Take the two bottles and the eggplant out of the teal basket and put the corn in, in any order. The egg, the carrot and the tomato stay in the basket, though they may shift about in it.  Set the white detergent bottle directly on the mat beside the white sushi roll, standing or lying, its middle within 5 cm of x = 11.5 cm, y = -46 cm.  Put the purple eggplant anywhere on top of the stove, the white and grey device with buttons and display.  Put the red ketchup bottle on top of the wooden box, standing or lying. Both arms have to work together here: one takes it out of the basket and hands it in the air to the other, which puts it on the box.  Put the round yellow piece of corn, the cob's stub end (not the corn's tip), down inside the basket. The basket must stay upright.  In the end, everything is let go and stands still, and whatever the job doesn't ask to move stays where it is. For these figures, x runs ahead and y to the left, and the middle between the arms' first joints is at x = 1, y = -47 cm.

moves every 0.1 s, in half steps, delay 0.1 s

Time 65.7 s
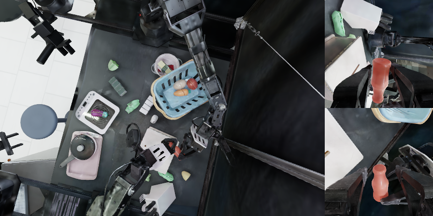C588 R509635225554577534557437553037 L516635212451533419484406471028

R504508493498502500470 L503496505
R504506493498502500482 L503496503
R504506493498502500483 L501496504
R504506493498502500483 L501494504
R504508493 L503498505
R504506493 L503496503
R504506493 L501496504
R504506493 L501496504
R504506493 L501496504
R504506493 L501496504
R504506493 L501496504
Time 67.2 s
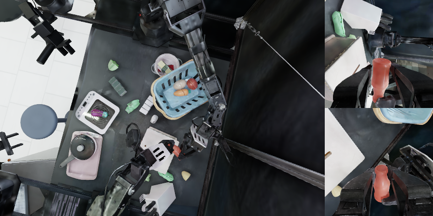C588 R509636225553578533558438553018 L516635212452533419484405471027

R503502495 L499492502
R503502495 L501492504
R503502495 L501492504
R503504495 L499492502
R503502495 L499492502
R503502495 L499492502
R503502495 L499492502
R503502495 L499492502
R503502495 L499492502
R503502495 L499494502
R503502495 L501494506500500500523
R503502495 L502492508500500500523
R505502495 L504490509500500500519
R499500504 L508490506
R494500508 L514488515
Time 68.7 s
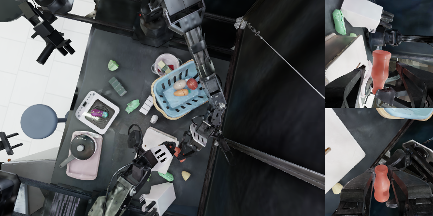C588 R510637223554578531559439553018 L515635213451534420483406471049

R494500508 L518490525500498500500
R483504508496494507490 L533482544
R473508508490494517490 L545476559
R451514501477490532490 L544474566
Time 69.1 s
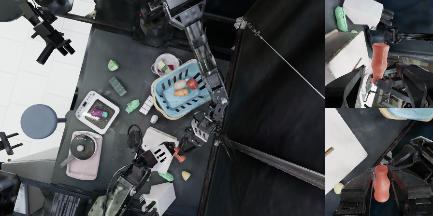C588 R509638223551581530560442555018 L517633219450534420483406471049

R434514497469488542490 L538476567
R426514493468488547490 L528482557
R426514493470488546490 L520486549
R444510497472490539490 L516492535
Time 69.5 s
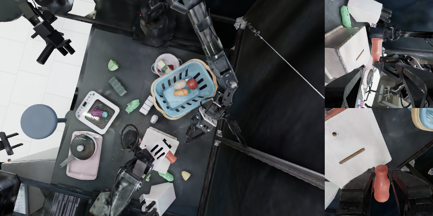C588 R497642219524596512569474568018 L522630231451534420483406471049

R460508497475492535490 L514494525
R467510500484494526490 L512492507
R467514501490494519490 L511490495
R470526503496494509490 L511492493
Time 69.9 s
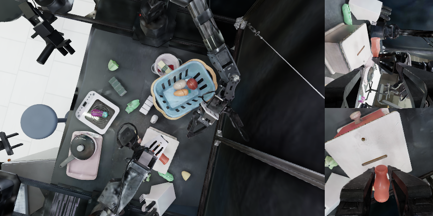C588 R492645217508600499570495572018 L523629233451534420482406471049

R472538502499496504490 L511492493
R476548504 L511492493
R481548507 L508492492
R483538508 L511494493
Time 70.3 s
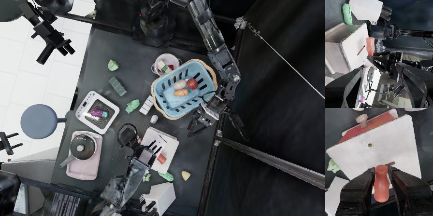C588 R490651215506600498570498571018 L523629233451534420483406470049

R486528509 L511494493
R493506512 L508494492
R497492515503494497490 L511494493
R497490513503494497490 L509494494
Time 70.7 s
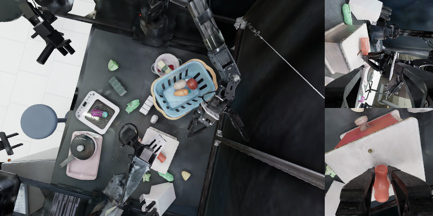C588 R490655215506600497570498571018 L523628233451534420482406471049

R495488515503494497490 L509494494
R493488516504496499490 L509494494
R493490514504496499490 L509494494
R493490516504494499490 L509494494
R493490516504494499490 L509496494
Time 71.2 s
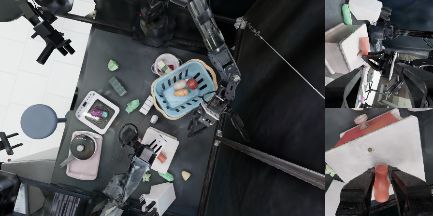C588 R490655215506600497570498572018 L523628233451534420482406471049

R492490516504494499490 L507498496
R493490516504496499490 L506502499
R493490516504496499490 L506502499
R493490516504494499490 L506502499
R493490516504496499490 L505504497
R493490514504496499490 L506502499
R493490516504494499490 L504504499
R493490516504494499490 L504504499
R493490516504496499490 L504506499
R493490516504496499490 L504506499
R493490516504496499490 L506506499
R493490516504494499490 L504506499
R493490516504494499490 L504506499
R493490516504496499490 L504506499
R493490516504496499490 L504506499
R493490516504496499490 L506506499
R492490516504496499490 L504506499
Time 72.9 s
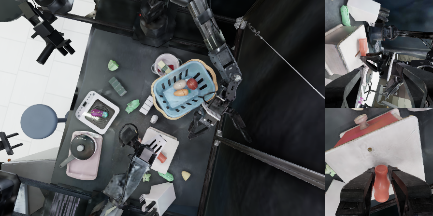C588 R490655215506600497570498572018 L523627233451533419483406471049

R493490516504494499490
R493490516504494499490
R493490516504494499490
R493490516504496499490
R492488516506496499526
R493484516504494499526
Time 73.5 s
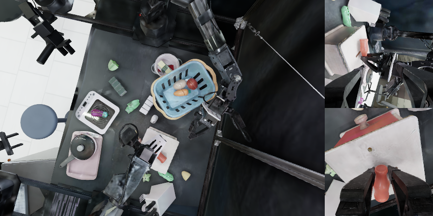C588 R490655215506600497570498571020 L524628233451533419483406471049

R493482516504494499521
R494480518506494499500
R492464520508494498500
R489450523510494498500
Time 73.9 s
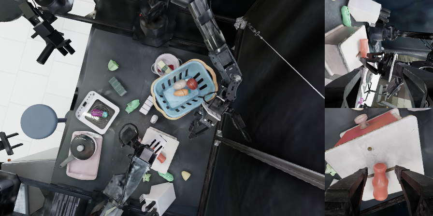C588 R490654215506600497570498571043 L524628233451533419483406471049

R478442495508502500500 L480504501504500493500
R465442465507508504500 L461510501511502487500
R459452448516534508500 L421512494522506470500
R462464441529558510500 L380512487531512456500
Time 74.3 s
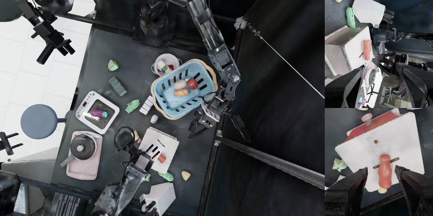C588 R487646211505600500574496567043 L522629232454540420479408466049

R460466425533570509507 L358510482534514445500
R455462414535572508507 L353508479535516438500
R450462409533570511506 L358520482539516438500
R452464411533568511500 L361538485545518436500
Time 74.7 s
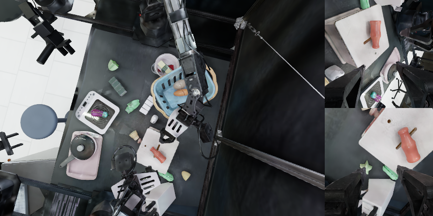C588 R481640197504599516596492528049 L499634229465570437453429447049

R456470418529562512500 L378544489546518432500
R456474424525556511500 L393544492547518429500
R463478437521548511505 L410554492541514437505
R467482448519542510505 L414570491533510447505
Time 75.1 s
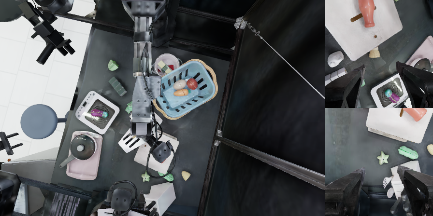C588 R472633179509595531598496483053 L475643228494594467426474438051

R476486460516534508500 L437584494530510452500
R479490470514528507500 L458584495530510452500
R485492481510518506500 L479578497520506464500
R489496488507512504500 L487574499511504477500
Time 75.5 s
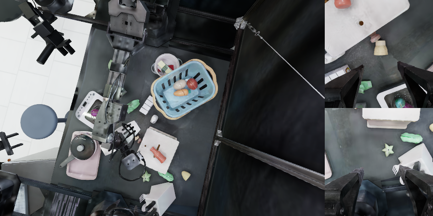C588 R469631172513592536593501464056 L466657227515597484420503441054

R496492499506504499500 L496564501506502488500
R501486506505498495500 L503558505503500493500
R502490510503496497500 L504546509
R502494510 L504534507
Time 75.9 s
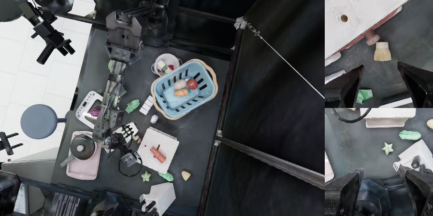C588 R468629170516591538592501460056 L465669227521597488419510442054

R502496510 L502512501
R502496510 L500498500498500499500
R502496510 L500494500
R502496510 L500492500
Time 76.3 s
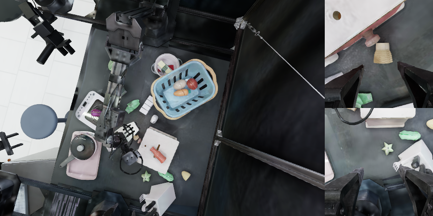C588 R468629170516591538592501460056 L465672228521597488419510442054

R502496510 L502492500
R502496510 L502492501
R504496509 L500494502
R502496510 L502494501
R502496510 L502492501
R502496510 L500492502
R502496510 L502492501
R502496510 L502492501
R502496510 L500492502
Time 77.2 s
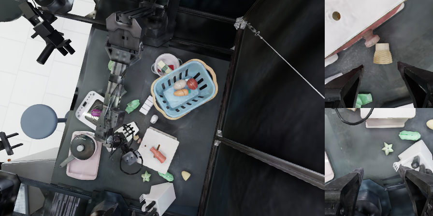C588 R468629171516591539592501460056 L465672228521597488419511442054

R504496507 L498490500
R501498506 L498490499
L498490500
L498490499
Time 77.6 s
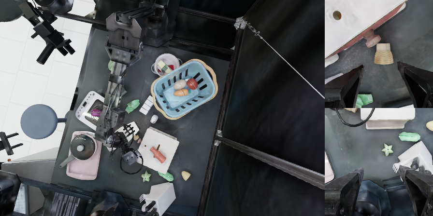C588 R469629171516591539592501461056 L466673228522597488420511442054

L498488499
L498488499
L498488499
L498488499
L498490499
L500492500
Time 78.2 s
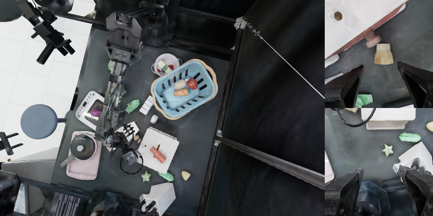C588 R469629172516591539592501461056 L466672228522597488420511442054

L498496500
hold
hold
hold
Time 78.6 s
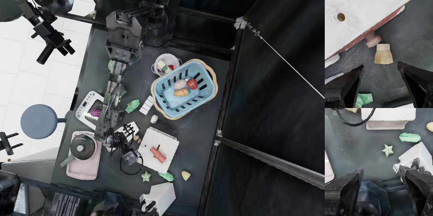C588 R469629172516591539592501461056 L466671227522597487420510441054

L496518493500498502500
L492536485
L499560494502498501500
L506580509508498498500
L509572512508498498500
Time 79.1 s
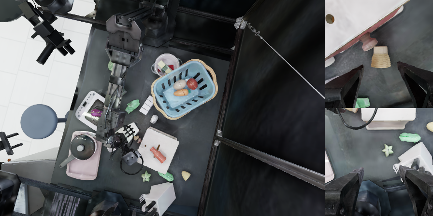C588 R469629172516591539592501461056 L465675226521597487420510441054

L509560510508500498500
L502530501502500500500
L498512499500502500500
L500508498
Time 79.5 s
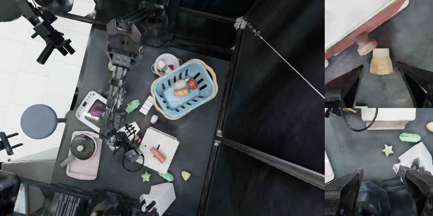C588 R469629172516591539592501461056 L465681227521597488420510441054

L500508500
L502508500
L502508500
L502508500
L502508500
L500508500
L500508500
L500508500
L500508500
L502510500
L500508500
L500508500
L500508500
L502508500
L500508500
L500508500
L500508500
L500508500
L500508500
L502508500
L500508500
L500508500
L500508500
L500508500
L500508500502500500460
L500508500502500500460
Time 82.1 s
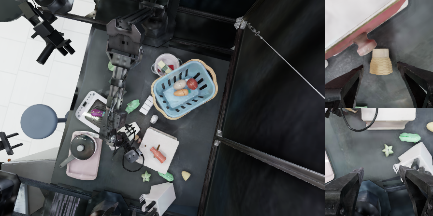C588 R469629172516591539592501461056 L465681227521597488420510441047

L500508500502500500460
L500508500502500500466
L500508500502500500465
L500508498502500500465
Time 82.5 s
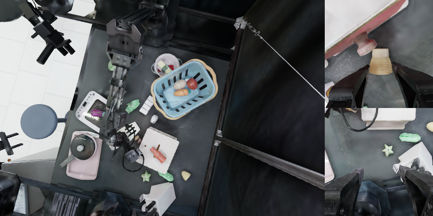C588 R469629172516591539592501461056 L465681227521597488420510441035

L491480498498500500490
L481452496497502503490
L478422501
L481400505497504505490
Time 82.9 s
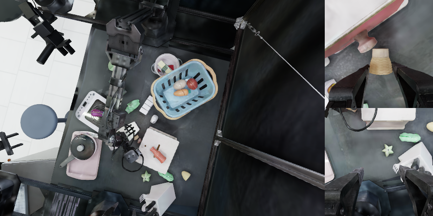C588 R469629172516591539592501461056 L464676227521597488420511441035

L500378508497508505490
L519362510496510507490
L533346517496510507490
L547344524496510507490
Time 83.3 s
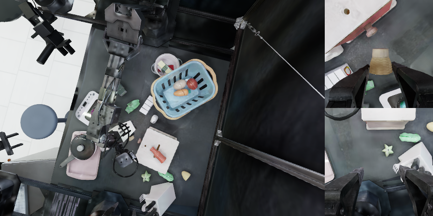C588 R469629172516591539592501461056 L463659230518597487416509446035

L573370547499510506490
L589398565503512505490
L607428580503512505490
L618450581501512506490
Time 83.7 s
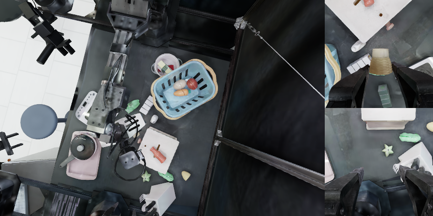C588 R469629172516591539592501461056 L475637238514598486411506454035

L622460584500512508490
L621464587500510508490
L619470587500512508490
L619474587500514508490
